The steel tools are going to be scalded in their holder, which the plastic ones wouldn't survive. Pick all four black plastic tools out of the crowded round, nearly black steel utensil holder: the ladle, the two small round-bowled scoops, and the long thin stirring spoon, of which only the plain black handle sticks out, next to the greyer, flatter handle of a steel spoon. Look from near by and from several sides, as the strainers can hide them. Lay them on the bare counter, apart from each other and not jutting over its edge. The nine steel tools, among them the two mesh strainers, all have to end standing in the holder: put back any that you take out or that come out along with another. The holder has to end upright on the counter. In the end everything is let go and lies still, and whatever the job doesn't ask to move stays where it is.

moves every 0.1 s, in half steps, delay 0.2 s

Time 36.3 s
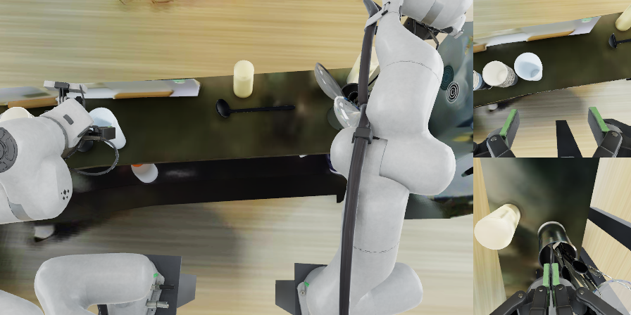C571 R617727407497599488511488401006e570662306 L409704341503587549600501493091e417661190

R471462475491548476494
R470462473492544478494
R474456471495536481494
R475450473497530482494
R477440472498520484494
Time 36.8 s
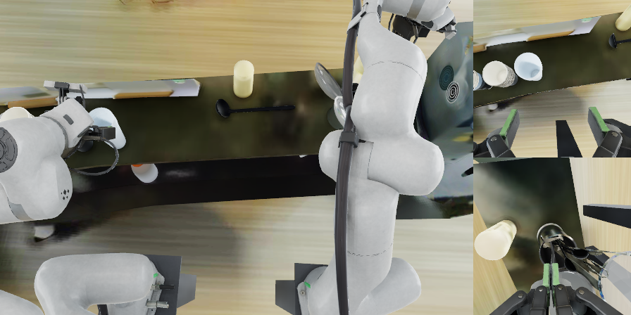C571 R612722405507598484483485403006e564661305 L409704341503587549600501493091e417661190

R477434472501514485494
R477432472501510487494
R477430474504508488494
R477430474504508488494
R477432474502506489494
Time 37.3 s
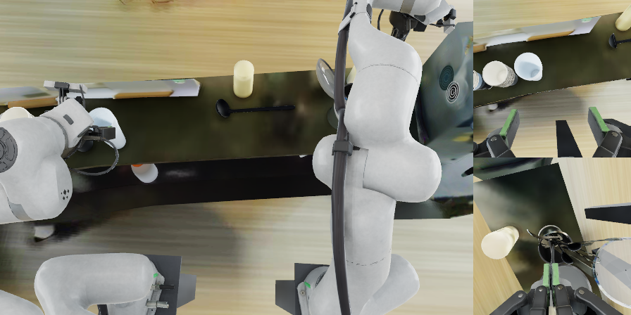C571 R608711402515598486475490404006e561656300 L409704341503587549600501493091e417661190

R477424474505506490494
R476418471505504490494
R474400465505502490494
R470388460505502490494
R469378456505500492494
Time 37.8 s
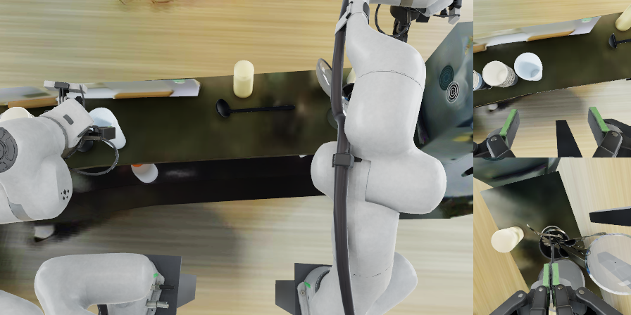C571 R605696399522597491476496403006e559650293 L409704341503587549600501493091e417661190

R469372456507500491494
R467380459510502492494
R465390460513502495494
R461418459520504501494
R457442459527504509494
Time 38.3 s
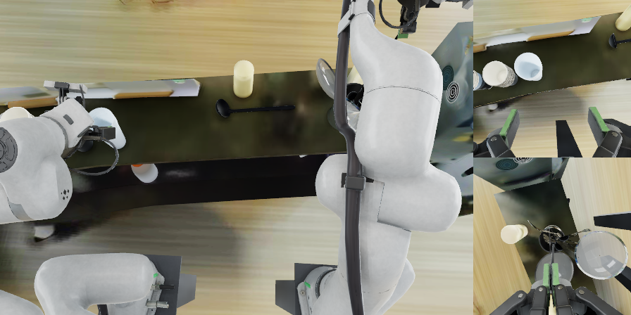C571 R600676394525597499479504402006e562643281 L409704341503587549600501493091e417661190

R448466458538504520494
R440482454547502529494
R432492451550500537494
R426494447554496542494
R433484448552496542494
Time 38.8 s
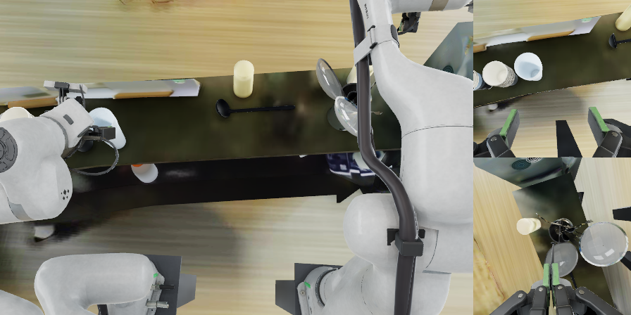C571 R593670389521596520477525406006e576637260 L409704341503587549600501493091e417661190

R446478448546498538494
R461484455537500531494
R473490468530502523494
R488496481520506514494
R499500492511508507494
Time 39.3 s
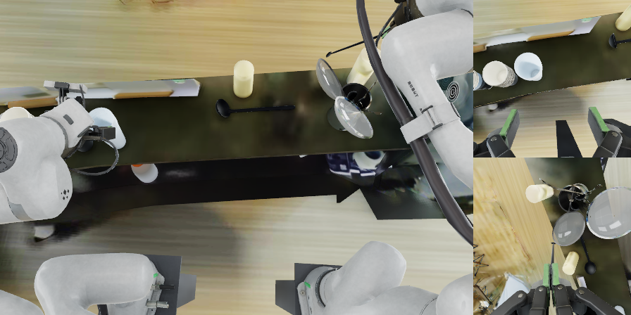C571 R583667382502590543475542413006e597638241 L409704341503587549600501493091e417661190

R511498500505508502494
R515496507502510499494
R520494507502510499494
R521494509502510499494
R522492509502512499494
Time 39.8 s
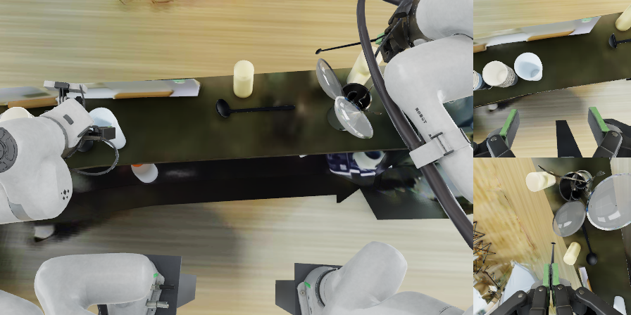C571 R580668380499589546475545414006e602640235 L409704341503587549600501493091e417661190

R522492509500512500494
R522492509500512500494
R522492509500510500494
R522492509500510500494
R522492509500510500494
R522492509500510500494
R500494506498510501494
R477496507496508501494
R434500506495504504494
R399506504491500505494
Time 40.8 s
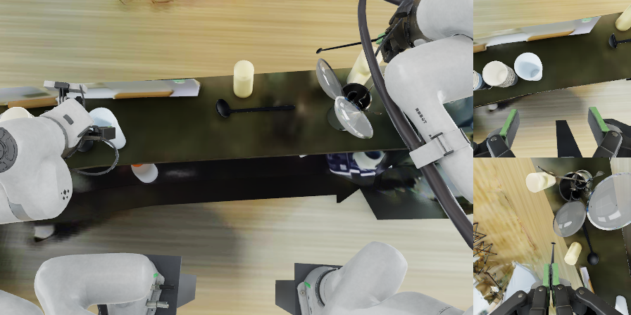C571 R579668380499588547473545415006e601639236 L409704341503587549600501493091e417661190

R360514502487498511494
R335518500485496512494
R320520500483494513494
R314518500483494513494
R315520502482494515494
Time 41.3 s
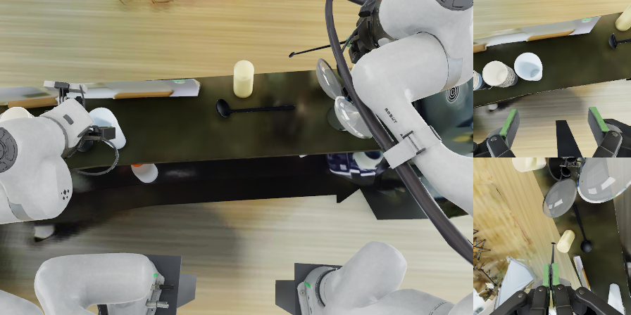C571 R553671379491591541474538411006e595637240 L409704341503587549600501493091e417661190

R316520505482494515494
R320532510484494515494
R321542514484494515494
R325560517484494515494
R329574518482494515494
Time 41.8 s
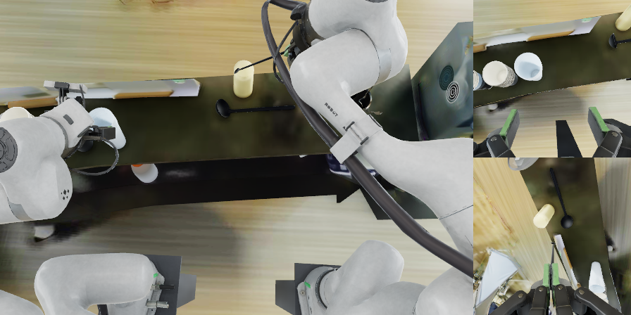C571 R522677377481593532477528407006e584634248 L409704341503587549600501493091e417661190

R339592520482494515494
R348606521484492515494
R362622524486490514494
R373634527486488514494
R383644525486488514494
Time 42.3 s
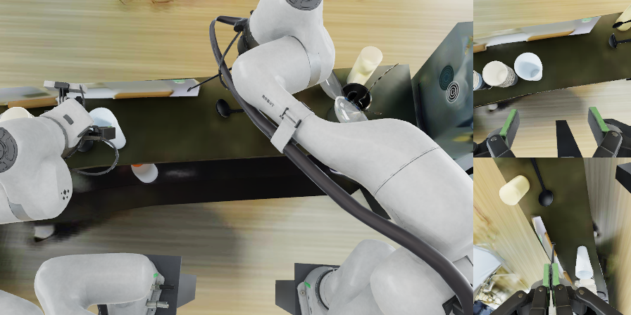C571 R493695377471593521479515403006e569634257 L409704341503587549600501493091e417661190

R390650525486488514494
R398646524488488513494
R402642524490488512494
R419626524492490512494
R433614525493490511494
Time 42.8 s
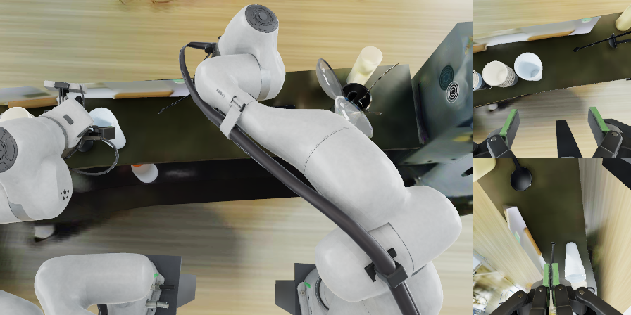C571 R473723378462592509485504401006e551638266 L409704341503587549600501493091e417661190

R458602524497492508494
R477596524498494507494
R501590519500496506494
R516588515500498506494
R534586506
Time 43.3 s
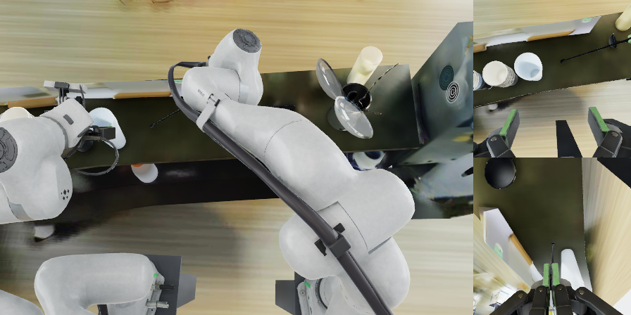C571 R467745379458591505488500401006e541645274 L409704341503587549600501493091e417661190

R548584501
R552584497
R554588495
R549594494
R545598494
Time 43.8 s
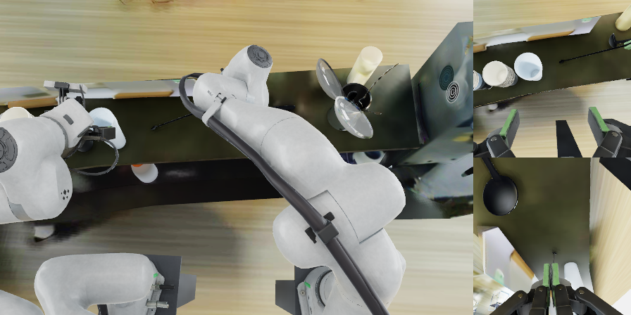C571 R477760379457590505487499401006e539647278 L409704341503587549600501493091e417661190

R539600496
R535604497
R530608499
R526612501
R520604503
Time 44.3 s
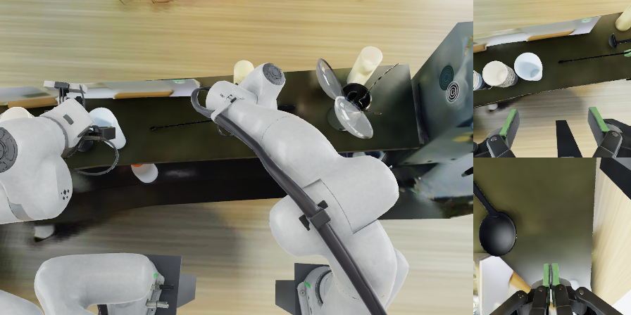C571 R485776378457590504488499401006e538650282 L409704341503587549600501493091e417661190

R515596505
R507576508
R502560510
R497546514
R494538517
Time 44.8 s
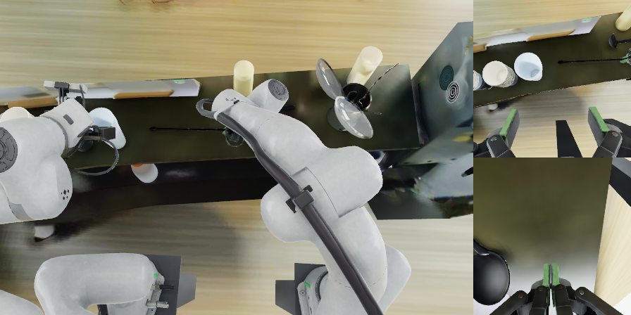C571 R489791376458590504488498401006e535656288 L409704341503587549600501493091e417661190

R492528518
R492520518
R491514516503498503524
R491510516503498503524
R492508514503498501523
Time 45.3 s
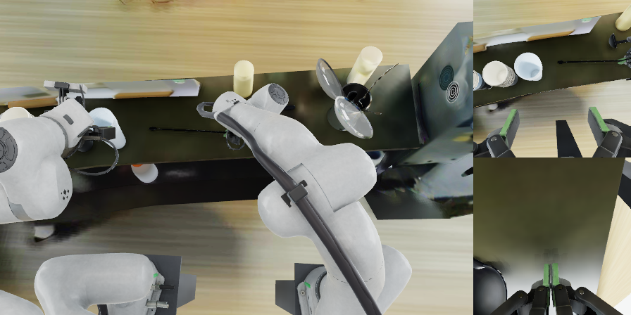C571 R489795376457590504488499401007e534658290 L409704341503587549600501493091e417661190

R494506513503500501512
R493502511
R493502509
R493502509
R493502509
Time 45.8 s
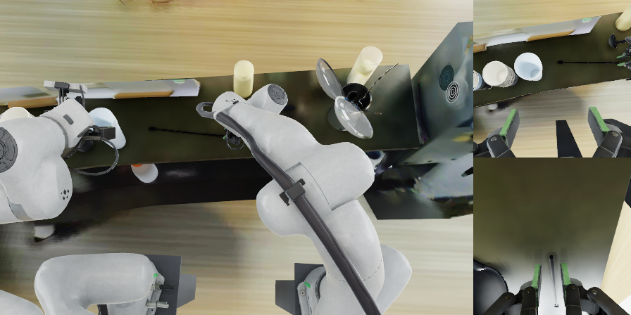C571 R489796377458591504489500401029e533659291 L409704341503587549600501493091e417661190

R493502509
R493502509
R493502509
R495502508
R498502505
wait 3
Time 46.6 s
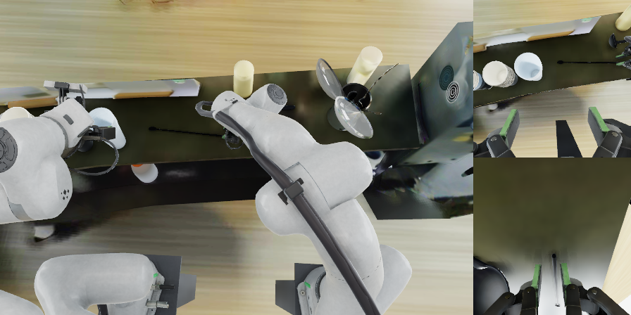C571 R488796378457590505488500401029e533659291 L409704341503587549600501493091e417661190

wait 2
R504478499
R508460499
R514424497
R523390493
R540354487497496499500
R552330474494494496500
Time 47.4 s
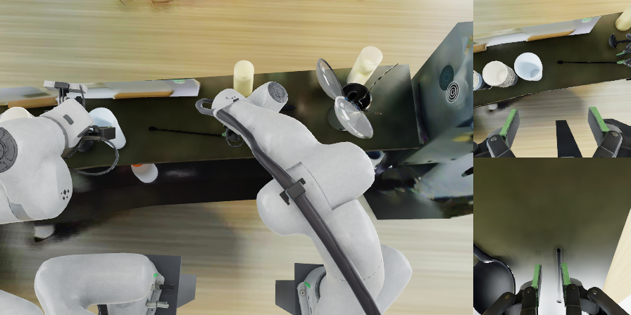C571 R489789382457590508489503401029e537655288 L409704341503587549600501493091e417661190

R570318465493488492500
R581318459494484489500
R590324455495480487500
R596332455496476482500
R599340456497474480500
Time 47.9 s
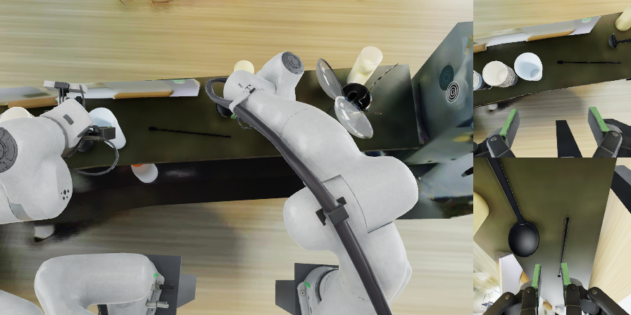C571 R501757384461592506501507400029e549644278 L409704341503587549600501493091e417661190

R601342462497474480500
R606346470497474480500
R614350478499474479500
R631364485500472477500
R644376490500470477500
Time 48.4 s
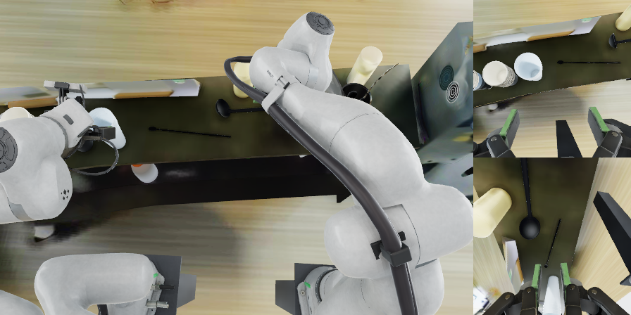C571 R516730382469595503518509402029e561637268 L409704341503587549600501493091e417661190

R661404495499468475500
R673424501501466474500
R684460505501468474500
R689486508499468475500
R690512510497470475500
